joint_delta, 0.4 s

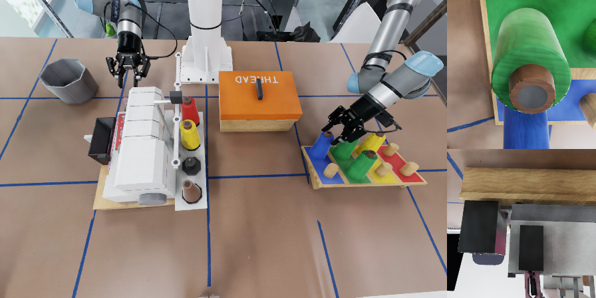R joints -8 -93 132 -115 11 298, 327 -264 215, 97 1 -26, -2 100 -5, 45. L joints -54 -91 -87 -168 -125 -157, 498 442 121, 29 -51 -81, 94 -2 35, 70. Camera 801 6 705, -41 7 -91, 6 100 5

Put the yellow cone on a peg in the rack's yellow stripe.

R500500500500500500499 L493483369665458489499
